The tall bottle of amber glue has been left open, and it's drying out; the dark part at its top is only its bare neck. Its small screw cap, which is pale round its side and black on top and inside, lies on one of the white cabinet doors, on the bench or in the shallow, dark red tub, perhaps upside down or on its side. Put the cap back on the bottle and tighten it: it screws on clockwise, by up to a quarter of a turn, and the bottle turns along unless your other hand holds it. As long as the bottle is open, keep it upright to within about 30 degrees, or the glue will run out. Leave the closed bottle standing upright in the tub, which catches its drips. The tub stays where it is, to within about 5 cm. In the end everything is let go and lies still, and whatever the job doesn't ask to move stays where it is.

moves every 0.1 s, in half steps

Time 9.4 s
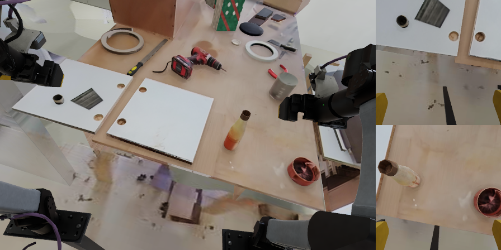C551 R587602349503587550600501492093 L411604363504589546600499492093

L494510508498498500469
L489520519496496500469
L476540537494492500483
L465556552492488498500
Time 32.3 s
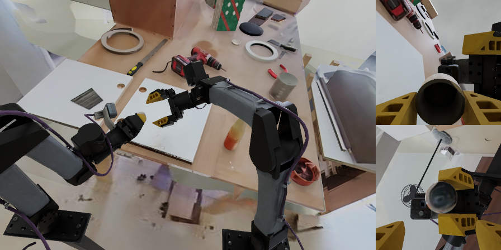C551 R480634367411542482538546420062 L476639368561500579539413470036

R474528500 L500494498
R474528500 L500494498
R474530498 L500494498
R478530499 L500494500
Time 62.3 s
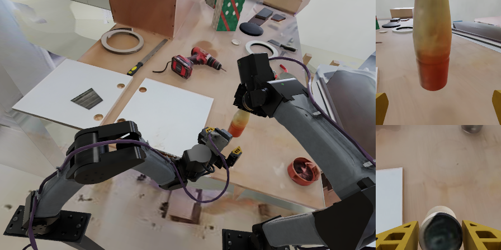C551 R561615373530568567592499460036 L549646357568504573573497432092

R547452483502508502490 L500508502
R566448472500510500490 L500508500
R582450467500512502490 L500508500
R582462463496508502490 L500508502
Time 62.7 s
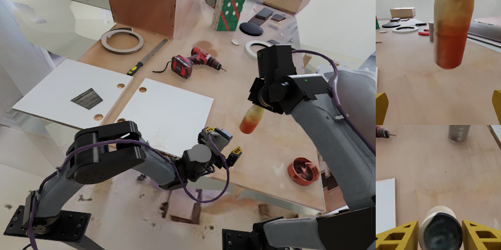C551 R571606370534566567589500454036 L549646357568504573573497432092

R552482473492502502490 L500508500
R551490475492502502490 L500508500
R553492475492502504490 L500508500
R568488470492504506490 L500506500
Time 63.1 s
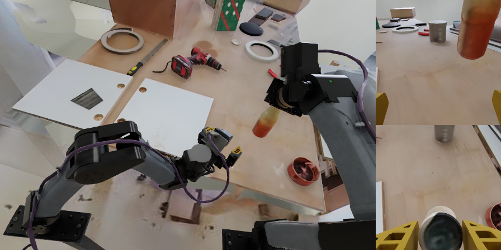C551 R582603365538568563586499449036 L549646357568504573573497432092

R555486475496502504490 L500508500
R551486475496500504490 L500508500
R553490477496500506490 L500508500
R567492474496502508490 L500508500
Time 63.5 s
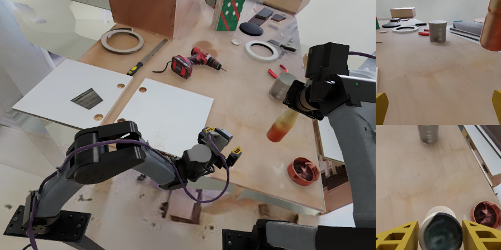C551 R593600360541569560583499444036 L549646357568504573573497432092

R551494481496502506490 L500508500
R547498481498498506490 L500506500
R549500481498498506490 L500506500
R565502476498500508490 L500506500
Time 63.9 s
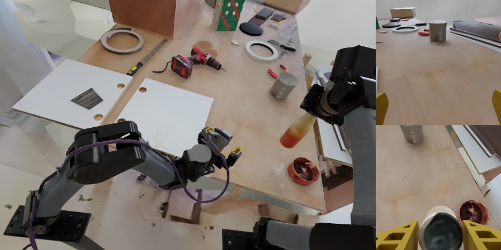C551 R604599355544571556580498440036 L549646357568504573573497432092

R551502483 L500508500
R545508487500496506490 L500506500
R549512489502496506490 L500506500
R563516484502500506490 L500506500
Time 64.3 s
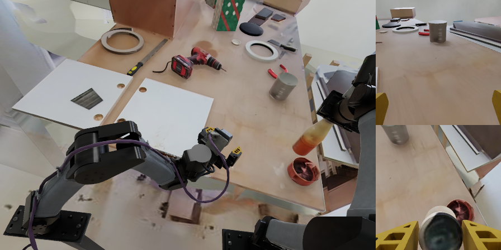C551 R615600350546572552576498436036 L549646357568504573573497432092

R552514491 L500506500
R544520499504496506490 L500506500
R539526508504494506490 L500506500
R543528508504494506490 L500506500
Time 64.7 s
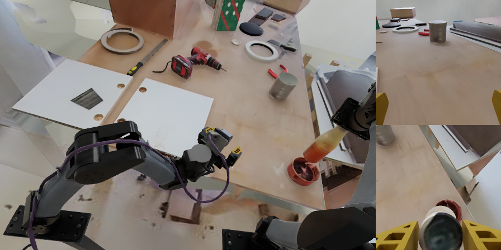C551 R623601345548573549574497432036 L549646357568504573573497432092

R543526510504496506490 L500506500
R535524516506494506490 L500506500
R529526522506494506490 L500506500
R525530525504494506490 L500506500
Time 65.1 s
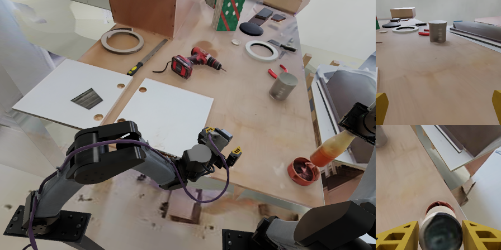C551 R627602342549573548572497431036 L549646357568504573573497432092

R525530523504494506490 L500506500
R525530523504494506490 L500506500
R527528520504494506490 L500506500
R527528522504494506490 L500506500
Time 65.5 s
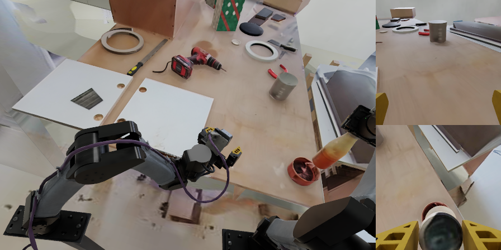C551 R630603342549573547572496431036 L549646357568504573573497432092

R523528523504494508490 L500504500
R518526525504494508490
R512524525504494508490
R510522525504494506490
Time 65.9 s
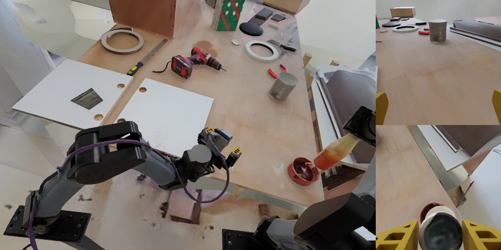C551 R631604341549573547572496430036 L549646358568504573573497432092

R510522525506494506490
R510522525506494506490
R510522525506494506490
R509520523504494506490
R509520523504494506490
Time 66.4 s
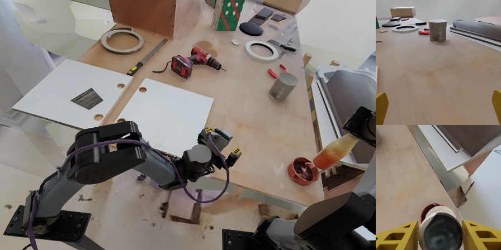C551 R632605342549573547572497431036 L549646358568504573573497432092

R507516522504496506490
R507514518504496506490
R507514518504496504490
R507514518504496504490
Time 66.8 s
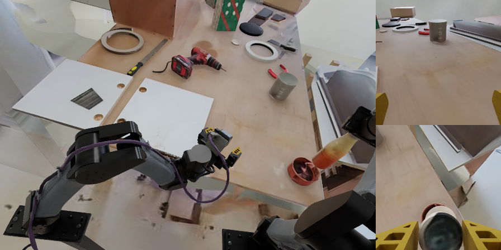C551 R632605342548573548573497431036 L549646358568504573573497432092

R507514516504496504490
R507514516504496504490
R507512516504496504490
R507512514504498504490
R507512514504498504490
R507512514504498504490
R507512514504498504490
R507512514504498504490
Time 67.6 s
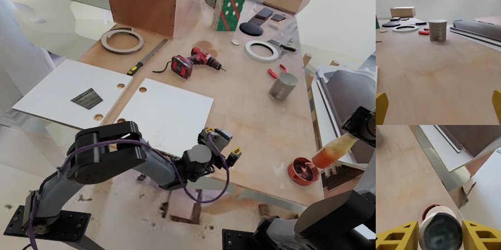C551 R632605343548573549573498431036 L549646358568504573573497432092

R507510512
R505508510
R502504508
R500502504
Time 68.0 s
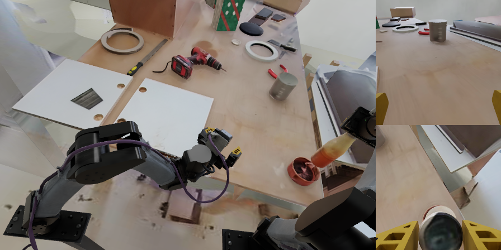C551 R633606344547573550573499432036 L549646358568504573573497432092

hold
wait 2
R498510502
R498516502
R494530500
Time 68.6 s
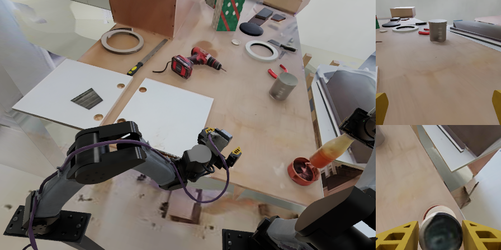C551 R633609344546574549573499432036 L549646358568504573573497432092

R492538500
R490542501
R488536499506500496490
R492528500508500494490
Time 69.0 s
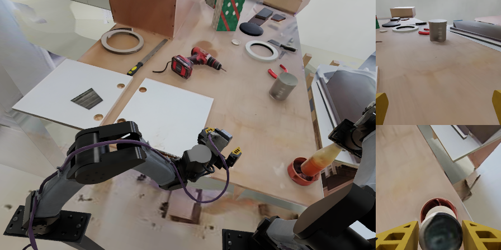C551 R632621343544577546573499432036 L549646357568504573573497432092

R496520504510500491490
R498506506510500491490
R498502506510500493490
R498498506510500493490
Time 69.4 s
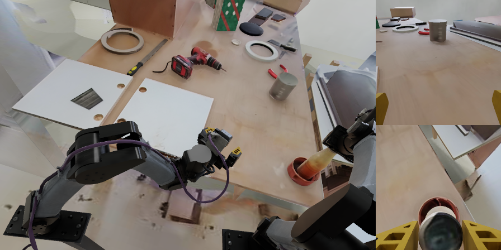C551 R632626343544576547573499432036 L549646357568504573573497432092

R496500504508500494490
R496502504506500496490
R498508504
R498514504
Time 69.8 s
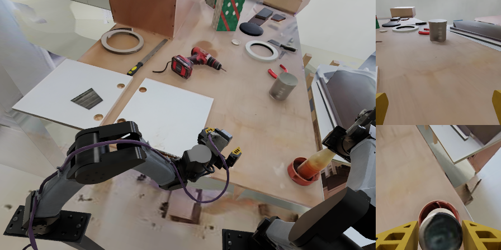C551 R632626344546574549573500432036 L549646357568504573573497432092

R496520502
R494522498
R492526496
R490530495496500504490
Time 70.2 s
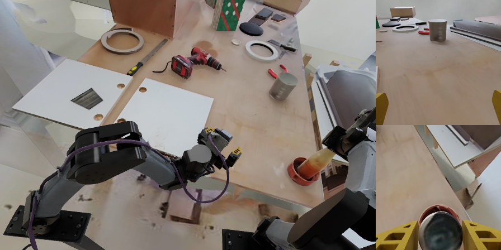C551 R633626345548571552574500432036 L549646357568504573573498432092

R490530495494500504490
R490530493492502506490
R490530493492502508490
R488530493492500508490
R488530493492500508490
R488530493492500508490
R488530493490502509490
R488530493490502509490
R492518494490502509490
R496506496492500508490
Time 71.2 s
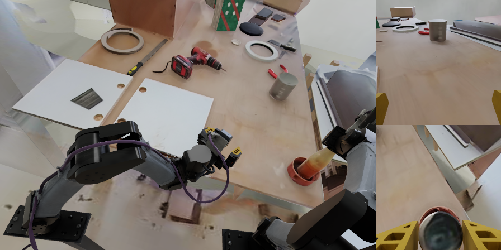C551 R633626345549570553574500432036 L549646357568504573573498432092

R496506496492500508537
R494506496492500508537
R492506496492500506526
R490502495492500506500
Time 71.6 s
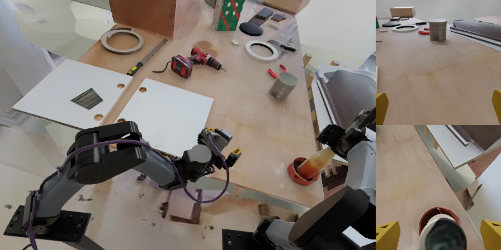C551 R633627345548571552574500432072 L549646357568504573573498432092

R492500494494500504500
R492500492494500506500
R492500492494500506500
R487490489494500506500
R481480483494500504500
R466458468494500504500
R453438453494500504500
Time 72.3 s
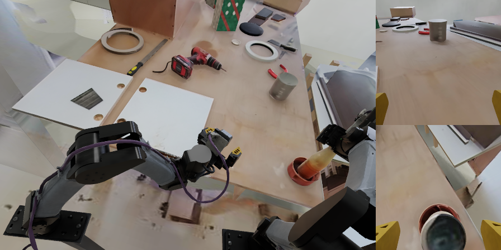C551 R632625344547572551574500432072 L549646357568504573573498432092

R447434445
R447446445
R451472451492500506500
R457488456490500509500
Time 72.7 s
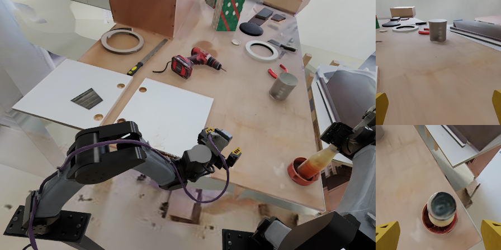C551 R627617339548570552574500432072 L549646357568504573573498432092

R464490464492500508500
R468486470494500506500
R470482472496500504500
R472480472
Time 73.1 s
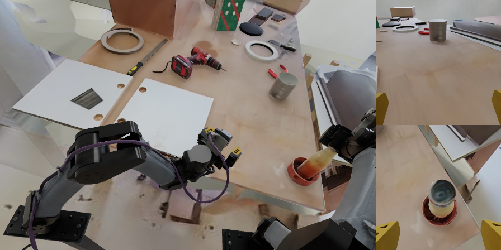C551 R624617336547572551574500432072 L549646357568504573573498432092

R472480472
R472480472
R475484475
R479486479
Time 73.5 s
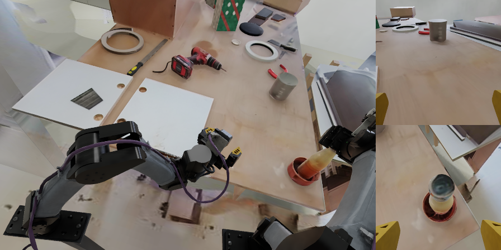C551 R623615334547572551574500432072 L549646357568504573573498432092

R481488481
R483490483
R483488485
R483488485
R485488485
R483488485
R483488485
R483488485
R483488485
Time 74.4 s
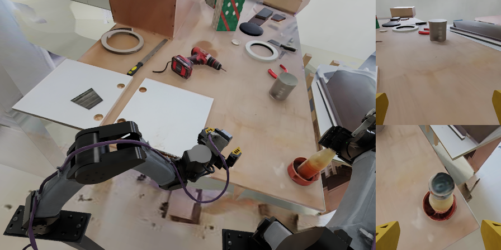C551 R622615334547572551574500432072 L549646357568504573573498432092

R483488485
R485490487
R489496491
R492504494
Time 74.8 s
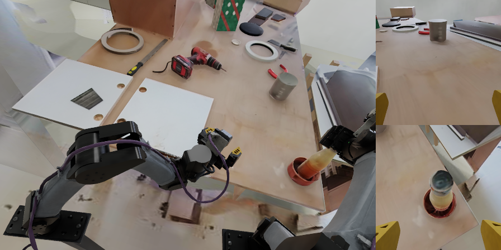C551 R621613332547572551573500432072 L549646357568504573573498432092

R496506498
R496504498
R496504500
R498504500
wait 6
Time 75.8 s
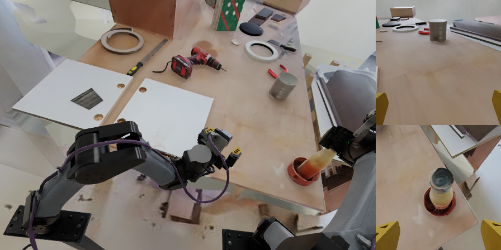C551 R621614332546573551573500432072 L549646357568504573573498432092

hold
hold
hold
hold
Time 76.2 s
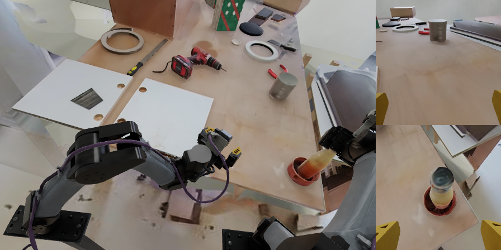C551 R621614332546573550574500432072 L549646357568504573573498432092

hold
hold
hold
hold
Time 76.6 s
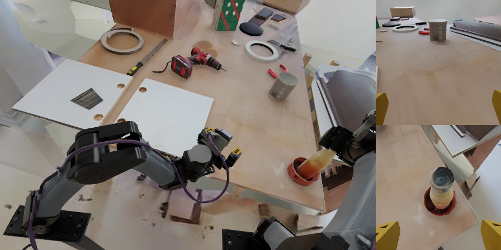C551 R621614332546573550574500432072 L549646357568504573573498432092

hold
hold
hold
hold
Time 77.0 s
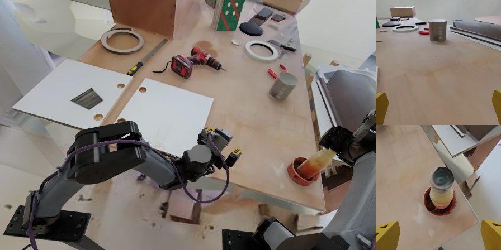C551 R621614332546573550574500432072 L549646357568504573573498432092

done
